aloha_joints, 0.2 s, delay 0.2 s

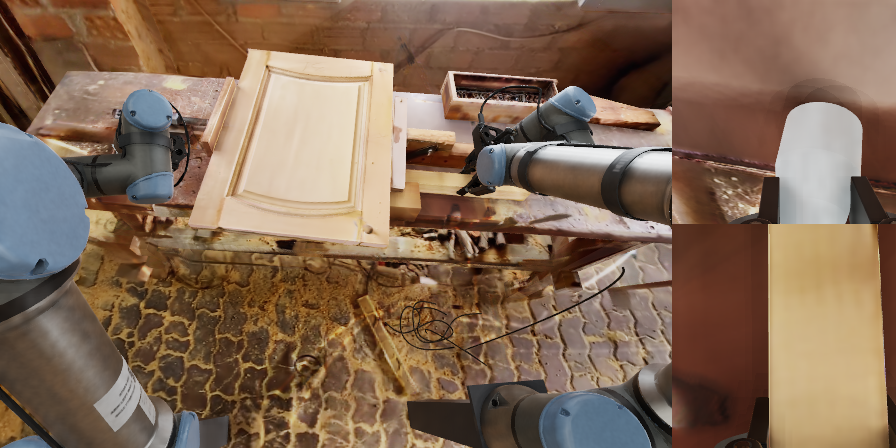R joints -88 -114 -114 -39 112 -80, 553 -396 30, 5 37 -93, 99 -13 0, 43. L joints -85 -119 -111 -18 122 107, 633 448 68, 27 55 -79, -96 18 -20, 31. Camera 76 0 761, 46 -7 -89, -7 -100 4
[-1.491, -2.081, -1.936, -0.314, 2.123, 1.867, 0.36, -1.528, -1.981, -1.988, -0.679, 1.951, -1.390, 0.49]

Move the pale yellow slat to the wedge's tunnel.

[-1.493, -2.100, -1.938, -0.296, 2.123, 1.866, 0.00, -1.579, -1.979, -1.974, -0.709, 1.956, -1.444, 0.03]
